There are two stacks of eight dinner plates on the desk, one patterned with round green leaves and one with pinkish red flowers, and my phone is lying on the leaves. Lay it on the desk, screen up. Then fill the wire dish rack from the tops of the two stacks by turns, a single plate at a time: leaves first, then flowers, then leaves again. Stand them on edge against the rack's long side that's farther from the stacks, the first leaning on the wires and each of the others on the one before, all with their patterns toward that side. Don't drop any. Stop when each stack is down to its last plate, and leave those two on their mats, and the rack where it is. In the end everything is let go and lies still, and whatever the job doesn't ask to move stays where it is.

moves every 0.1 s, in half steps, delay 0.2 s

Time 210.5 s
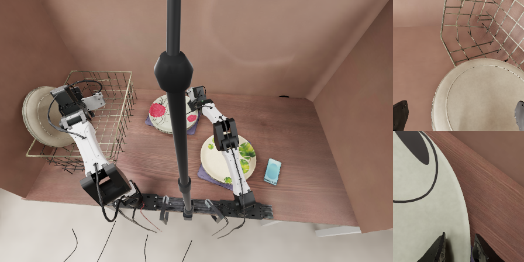C557 R503725456474568569584480550020 L382651391459547578521588458089

R448520458468494543500 L649520509494566499500
R442518457468492545500 L655534502494566497494
R442516459470490543500 L659544500494566497494
R440516459477490530500 L658568494494562497488
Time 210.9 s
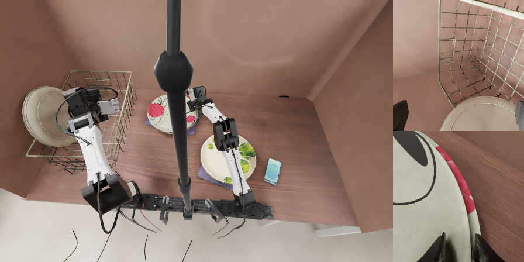C557 R501726454468569565587494548020 L403653392485551585509586450088

R438514459484490522500 L658584490494558497491
R438514461489492513500 L643602487496548496484
R434514458491492509500 L629612484496540498487
R432514454491492507500 L617626479494532497481
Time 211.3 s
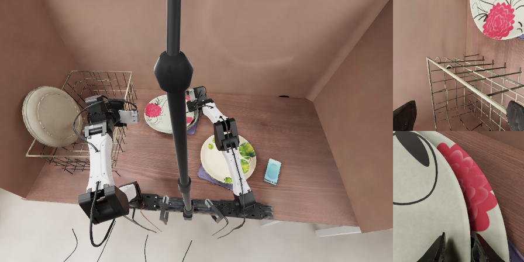C557 R497726452460569560587509548021 L427664391511553584495585447072

R435512452490492505500 L604630477494524497487
R450512458492492505500 L581634481492516497487
R465512467492494503500 L561636486492512499492
R488502481492494501522 L534626495490506499495
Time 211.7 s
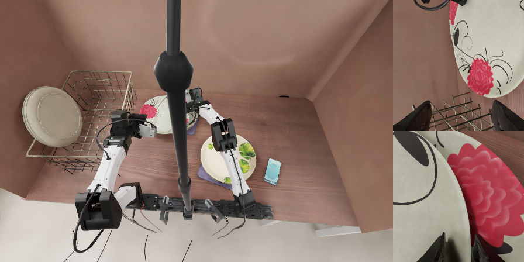C557 R490726449457569559586512549021 L447685388527552581485585450049

R501492490492496501522 L516628499486504499500
R502470496496496502512 L504608502488502501500
R498448502 L500594500490502501500
R514430495504496504500 L498574498492502501500
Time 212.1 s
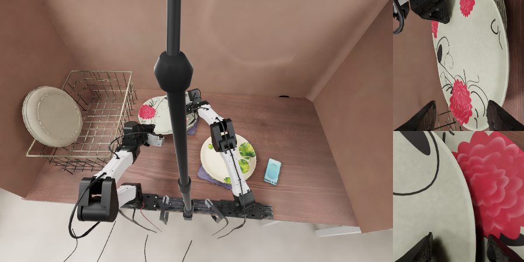C557 R490728446457572555586514549043 L452703389530552580484586451043

R535414489509496505500 L498560496490502501500
R562402476509496505500 L498540496492502501500
R582398473509498505500 L500524496494504501500
R599412465508498503492 L502518496496504500500
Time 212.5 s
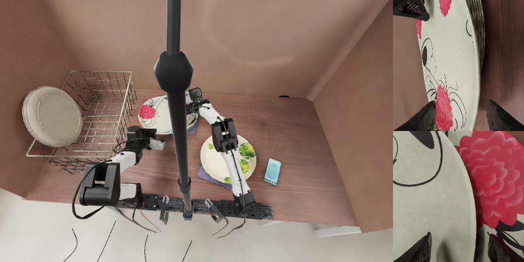C557 R492724443457573553586515550044 L452713389530553579484585449043

R604434454506496503492 L504516496496504500500
R608452446504494502488 L504516496494504501500
R607458444504492502492 L504516496494504501500
R605458442506492503489 L504512496496504500500
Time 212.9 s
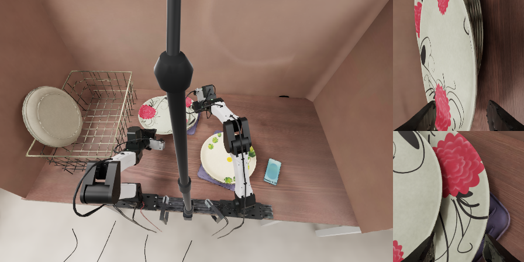C557 R509713437457572555587515548034 L451714390530553579485585449043

R605454442506490503492 L504508498
R565462460506490503500 L504504498
R526470478506490501500
R499484484504490502500
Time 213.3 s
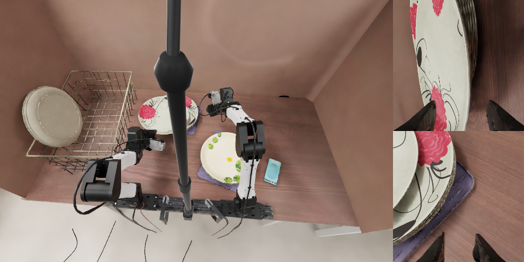C557 R529709429457571555587515547021 L452715389531554578484584448043

R489492485502492502500
R491490487502494502500
R491488489502494502500
R491484493502494502500
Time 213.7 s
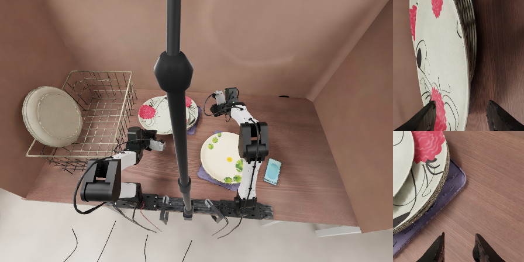C557 R532708428457571556586515548021 L452715389531555578483584448043

R493488495
R496494496
hold
hold
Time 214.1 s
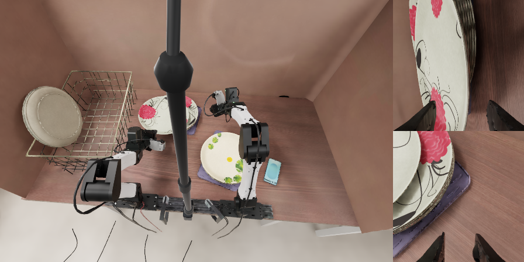C557 R531706427455570555585515551021 L452716389531555578483584448043

hold
hold
hold
L503508516
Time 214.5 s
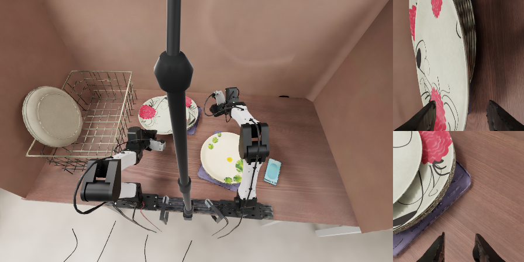C557 R531706427454570555585515551021 L452716389531555578483584448043

L509518531
L512522545
L513514555
L516504563508498499500
L516504563508498499500
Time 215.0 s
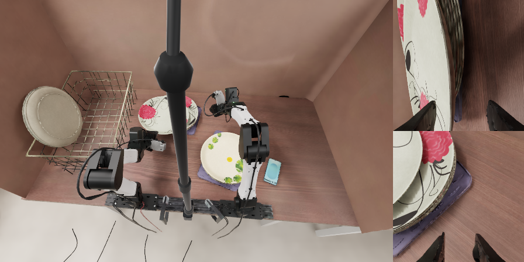C557 R531706427454570555585515551021 L452722392532557576483582445043

L510498547506496499500
L507488532506496499500
L504470522508496499460
L504456520508498499460
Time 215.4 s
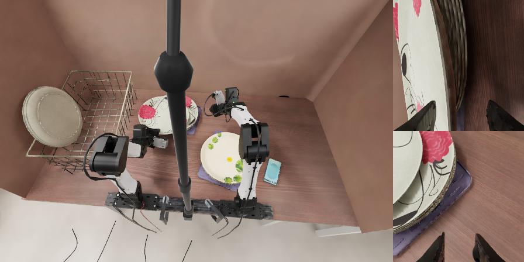C557 R531706427454570555585515551021 L454725397532557575483582445043

L504460518508498501481
L502488502
L502458502
L502424502
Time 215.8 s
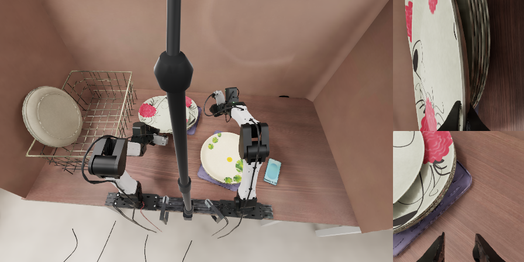C557 R531706427454570555585515551021 L454721400532554578484584448003

L503392506504498504497
L505374516510498503497
L506390526518500502497
L505406536526500502497
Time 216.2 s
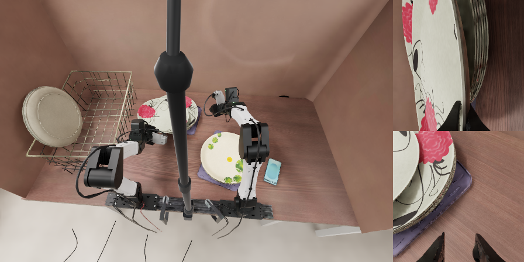C557 R531706427454570555585515551021 L454716396531562572484578440003

L505420536526500500497
L507426534524500500497
L507426534524500500497
L507426534524500500497
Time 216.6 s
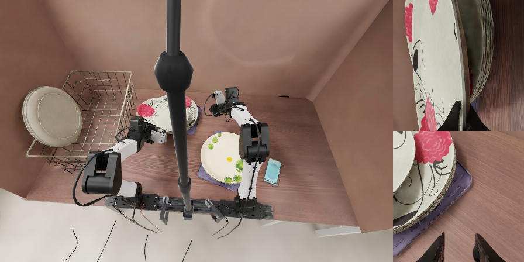C557 R531706427454570555585515551021 L454712396531563572484578439003

L505434528522500500497
L504454520516500501497
L503480508506500499497
hold
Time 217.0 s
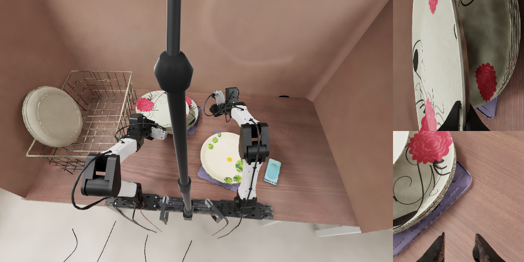C557 R531706427454570555585515551021 L454704399531556577484583446003

hold
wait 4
R517500486500502496500 L504482498498496500497
R534500471499504492500 L510458497498492498497
R569500440498506482500 L518414496502484496497
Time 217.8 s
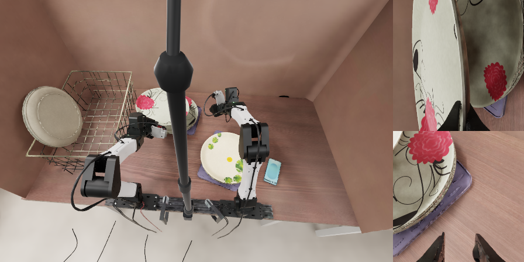C557 R531706427454570555585515551021 L455703400531555577483583447003

R595498417498508476500 L522374500508478495497
R622494409501512470500 L522350500509470493497
R632496406501512466500 L516344501509466493497
R630504402499510464500 L498356498505454491497
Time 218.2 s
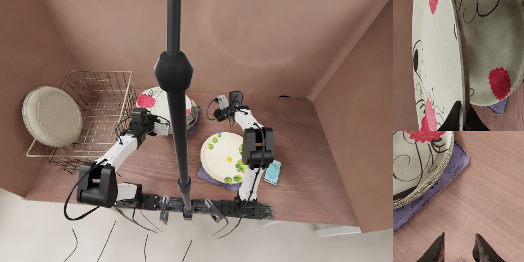C557 R538706417460574554587511549021 L460691397528558577486581443003

R628510400497510464500 L484366497505446491497
R628514400497508464500 L460390498503438490497
R625516398495508464500 L444410499505434490497
R616528405495506468500 L430438502503430490497
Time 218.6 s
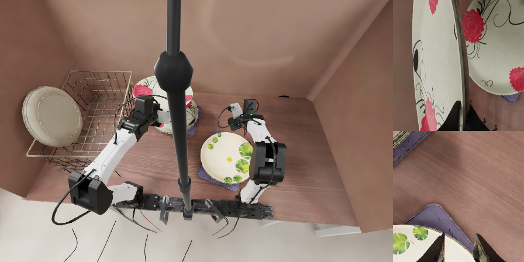C557 R558704401476580555590498543021 L464667395518557580498582443003

R604544410495504472500 L426460503499430492497
R584564424494500480500 L422476503497432492497
R569574438497498486500 L420484503497432492497
R550570449497496492500 L416490502499434492497
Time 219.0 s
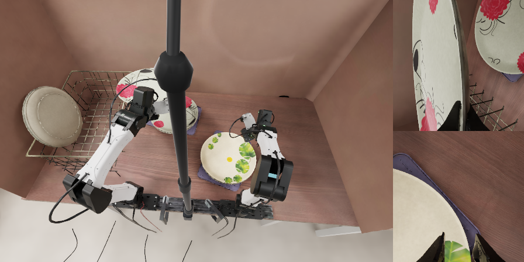C557 R576707386490583555591486538021 L457654393497556583520581445003

R536564455496496496500 L412492502501434494498
R521548468498494500500 L408496500499432494497
R514540473 L400500499498430496497
R506532479 L398502501500430496497
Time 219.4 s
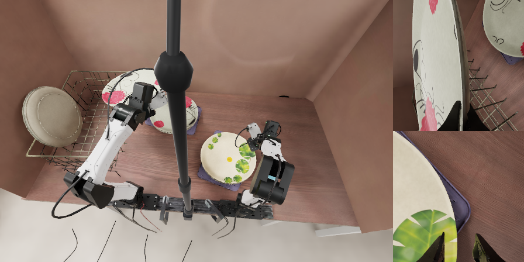C557 R585716379495583555591481537021 L448651391479559578539578451003

R500528482496496504500 L400502499500432496497
R499522486 L399504497500432496497
R499522486 L399506497498434496497
R499522486 L397512497495436492497
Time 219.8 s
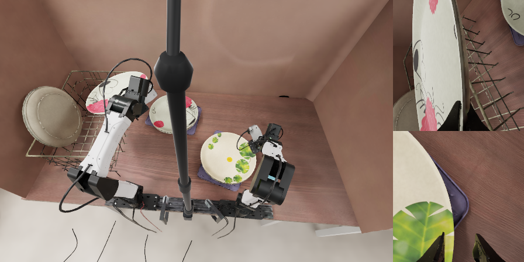C557 R586718378495583556590480539021 L435650390461563567557574464003

R499522486 L396518499493438489497
R497520490 L396530503490444483497
R497514494 L402542507488452475497
R500508496 L413556512485462467497
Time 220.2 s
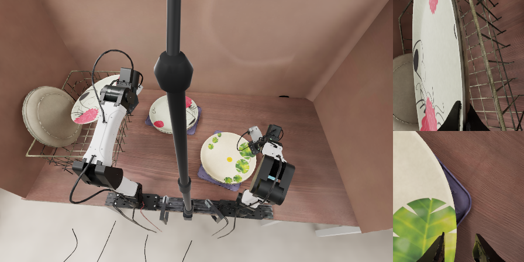C557 R586719377494583555590481539021 L421650389449569552572567482003

L419566513484470459497
L429570516484478457497
L437574516482484455497
L451568516484490459497
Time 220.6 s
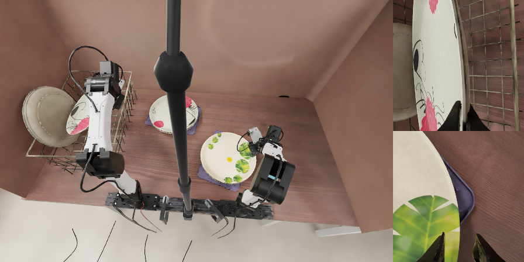C557 R586720376493584554590482540021 L407654391453580539585552496003

L457564514485494463498
L469554509485496471497
L472546506488498477497
L482538504489500487497
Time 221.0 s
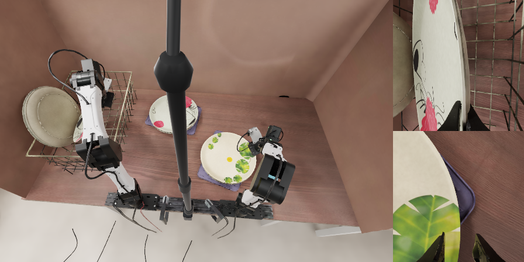C557 R586721376493584554590482540021 L398661393468589532594533502003

L486532499489502493497
L488528495488502497497
L486528495488502497497
L485528493488500499497
